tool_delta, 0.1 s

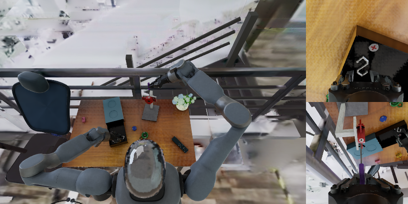R -33 853 687, -71 68 18, -27 -2 -96, 13. L -265 1253 484, 41 87 29, -59 0 81, 40. Camera 1268, -1 84 55, 100 1 0

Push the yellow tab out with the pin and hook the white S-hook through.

R500500500500500500487 L499501501500500500494
